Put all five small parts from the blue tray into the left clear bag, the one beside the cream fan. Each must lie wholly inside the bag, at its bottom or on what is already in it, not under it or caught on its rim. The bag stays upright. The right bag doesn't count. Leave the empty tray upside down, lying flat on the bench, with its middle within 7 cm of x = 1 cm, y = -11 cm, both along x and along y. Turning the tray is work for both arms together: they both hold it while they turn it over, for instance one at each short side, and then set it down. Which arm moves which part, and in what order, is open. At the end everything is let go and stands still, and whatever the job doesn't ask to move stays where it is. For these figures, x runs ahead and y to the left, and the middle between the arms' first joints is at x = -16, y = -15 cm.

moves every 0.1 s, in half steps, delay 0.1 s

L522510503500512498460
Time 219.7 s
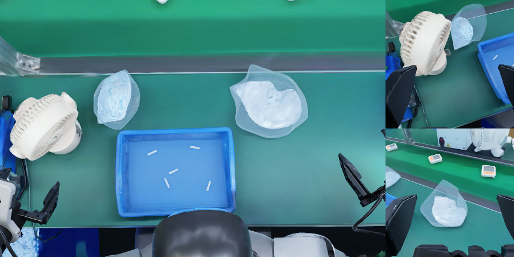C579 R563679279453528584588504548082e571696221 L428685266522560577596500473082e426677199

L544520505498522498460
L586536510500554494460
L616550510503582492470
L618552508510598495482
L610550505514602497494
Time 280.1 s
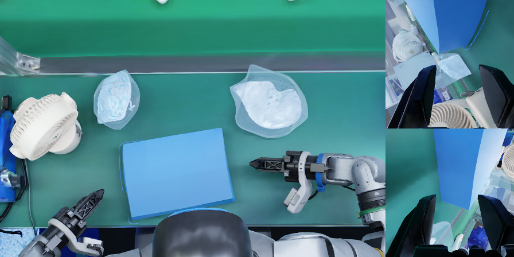C579 R526729276414550512449414493042e576691235 L446729262556542572451586488043e435691194

hold
hold
hold
hold
hold
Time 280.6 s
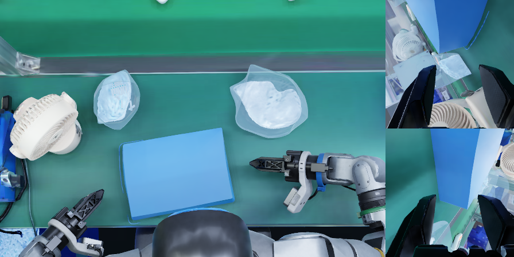C579 R526729276414550512449414494042e576691235 L446729262556542572452587488043e435691194

hold
hold
hold
hold
hold
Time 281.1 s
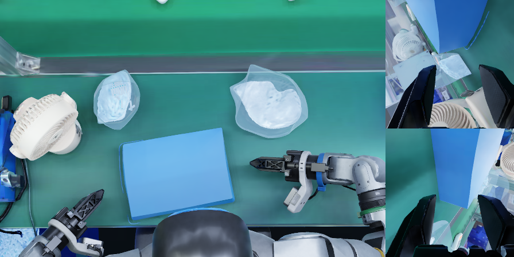C579 R526729277414550512449414494042e576691235 L446729262556542572452587488043e435691194

hold
hold
hold
hold
hold
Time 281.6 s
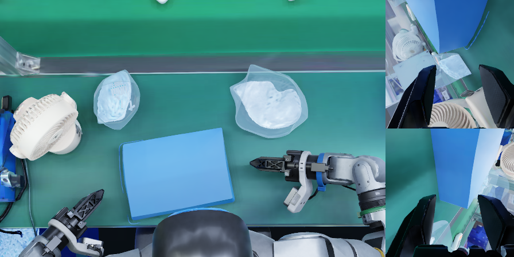C579 R526729277414550512449414494042e576691235 L446729262556542572452587488043e435691194

done
